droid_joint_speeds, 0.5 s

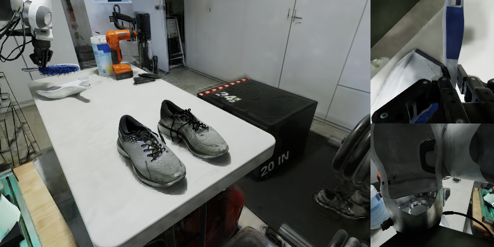R joints 39 41 25 -76 2 119 107, 355 665 108, -22 23 -95, 78 63 -3, 16. Camera 145 -606 436, 57 63 -53, 73 -68 -3

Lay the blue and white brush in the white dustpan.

[0.07, 0.17, 0.00, 0.09, -0.04, 0.06, -0.03, 1.00]
